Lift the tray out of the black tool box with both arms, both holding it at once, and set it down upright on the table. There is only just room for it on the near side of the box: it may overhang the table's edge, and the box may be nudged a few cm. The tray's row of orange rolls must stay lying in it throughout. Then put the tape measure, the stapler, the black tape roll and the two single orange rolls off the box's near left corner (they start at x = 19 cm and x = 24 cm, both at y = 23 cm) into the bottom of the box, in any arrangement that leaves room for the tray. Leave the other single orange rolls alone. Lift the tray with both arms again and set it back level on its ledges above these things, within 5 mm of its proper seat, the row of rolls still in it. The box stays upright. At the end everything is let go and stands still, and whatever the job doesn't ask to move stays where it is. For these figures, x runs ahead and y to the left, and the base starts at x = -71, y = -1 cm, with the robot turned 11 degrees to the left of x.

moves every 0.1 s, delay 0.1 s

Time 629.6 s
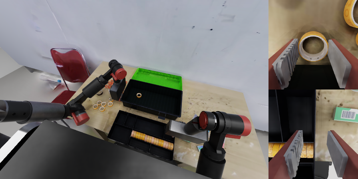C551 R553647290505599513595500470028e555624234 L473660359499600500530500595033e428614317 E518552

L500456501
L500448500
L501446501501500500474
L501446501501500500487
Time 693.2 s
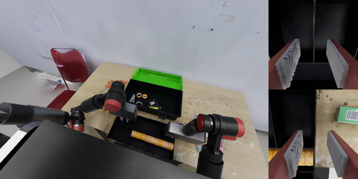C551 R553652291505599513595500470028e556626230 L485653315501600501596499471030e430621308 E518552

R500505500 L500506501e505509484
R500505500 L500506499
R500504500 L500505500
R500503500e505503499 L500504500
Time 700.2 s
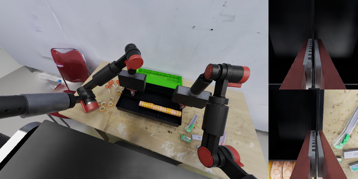C551 R565634327505599513595500469002e565607265 L497637351500600499595500469002e444598325 E518552

R503500510 L503499510
R504500513 L505500513
R504499513 L505499513
R504499511 L504499512
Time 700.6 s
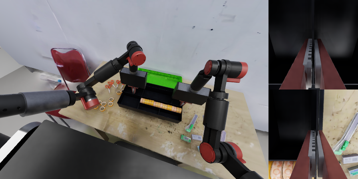C551 R567634332505599513595500469002e567604267 L499637356500600499595500469002e445595327 E518552

R504500510 L504500511
R503500509 L504499509
R502499508 L503499508
R502499508 L503499508
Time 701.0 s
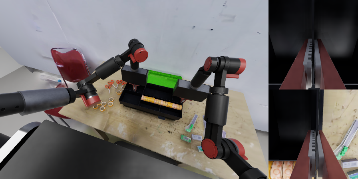C551 R568634335505599513595500469002e568602269 L500637359500600499595500469002e445592328 E518552

R503500507 L503500507
R502500506 L503500506
R501500505 L502499505
R501500504 L502499505
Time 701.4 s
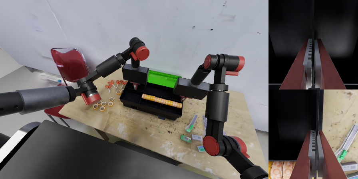C551 R568634338505599513595500469002e569601271 L501637362500600500595500469002e446590329 E518552

R502499504 L501500505
R502499504 L501499504
R501500504 L502499504
R501500504 L502500505
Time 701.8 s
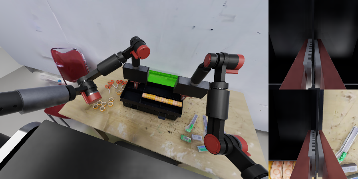C551 R569634340505599513595500469002e569599272 L502637364500600500595500469002e447588329 E518552

R501500504 L502500504
R501500504 L502499504
R501500504 L502499504
R501499504 L501499504
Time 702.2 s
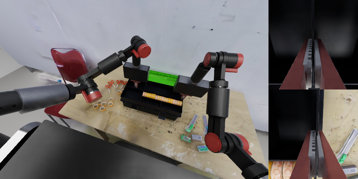C551 R570634342504599513595500469002e570598273 L502637366500600499595500469002e448586330 E518552

R501499504 L501500504
R501500504 L502500504
R502500504 L502499505
R501500503 L501499503
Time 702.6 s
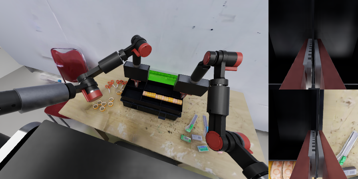C551 R570634343505599513595500469002e571597274 L503637367500600499595500469002e448585330 E518552

hold
hold
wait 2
R500503501498500500500 L500503502498500501498
R501506503496501501500 L500507503496500501498
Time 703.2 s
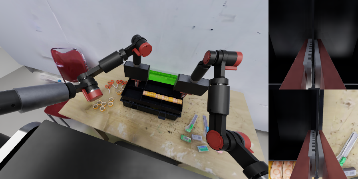C551 R570635343504599512595500469002e571596275 L503638368499600498595500469002e449583330 E518552

R501506504496500502500 L501507503496500501498
R501504503497500501500 L501505502497500501498
R502503503 L501503503
R501502505 L502502505
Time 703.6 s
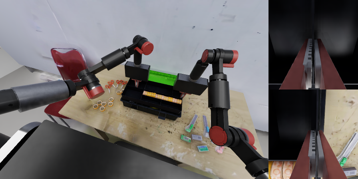C551 R571637345503600508595500469002e573593277 L503640369498600494595500469002e451580330 E518552

R501501505 L502501505
R501501503 L501500503
R501502501 L500502501
R500503500502500500500 L500504500502500500498
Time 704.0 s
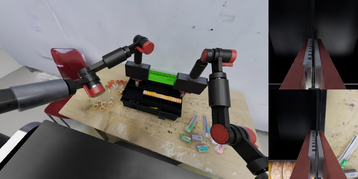C551 R571638346503600508595500469002e573593277 L503641370498600494595500469002e452578330 E518552

R499504499e493507494 L500504500
R499505499501501499500 L499504500501500499498
R499503500 L499502500
R500502500501500500500 L499503500501501500498e501508496
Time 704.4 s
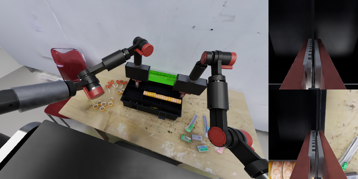C551 R571639346504599510595500469002e572595275 L503642370499600496595500469002e451582330 E518552

R500503500502500500500 L500504500e501509495
R499504499 L500504499502500500498
R499504499501500500500 L499504499
R499504499502501500500 L499504500501500499498
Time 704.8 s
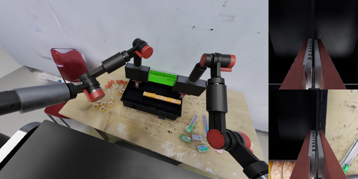C551 R571641346504599512595500470002e571596274 L503643370499600498595500469002e451584329 E518552

R499504500 L499504500
R500503500 L499503499
L500501500
hold
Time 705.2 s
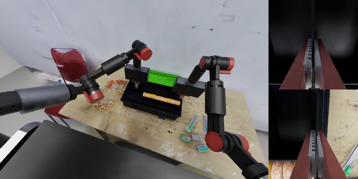C551 R571642346504599513595500469002e570598273 L503645370500600499595500469002e450586328 E518552

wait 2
R500500500500500499530 L500500500501500500528
R500500500500500499530 L500500500501500500528
R500500500500500500521 L500500500500501500520
R500500500500500500509 L500500500500500500508
hold
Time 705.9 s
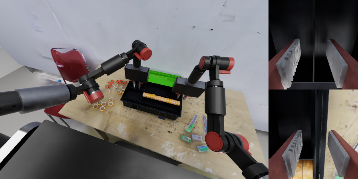C551 R571642346505599513595500470030e570597273 L503644371500600500595500470029e450586329 E518552

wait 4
R500491500 L500492500
R500483500 L500483500
R500472500 L501471500
R500463500 L501463500
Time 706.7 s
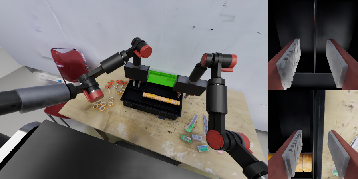C551 R571635345505599512595499469030e571595275 L502638371500600500595500470029e450583329 E518552

R500468501 L500469501
R500477501 L500477501
R500489501 L500489500
R500497500 L500497500
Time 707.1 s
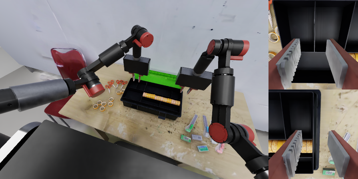C551 R571625346505599513595499469030e571590278 L503627371500600501595500470029e451578331 E518552

hold
hold
hold
hold
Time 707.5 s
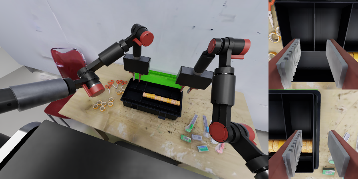C551 R571625346505599513595499469030e571589278 L503627371500600501595500470029e451578331 E518552

hold
hold
hold
hold
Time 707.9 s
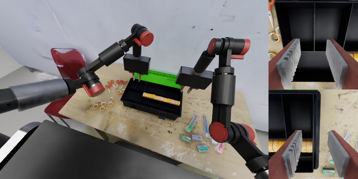C551 R571625346505599513595499469030e571589278 L503627371500600501595500470029e451578331 E518552

hold
hold
hold
hold
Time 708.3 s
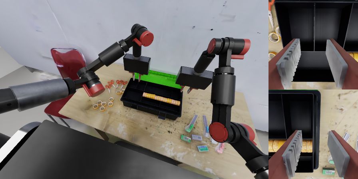C551 R571625346505599513595499469030e571589278 L503627371500600501595500470029e451578331 E518552

done
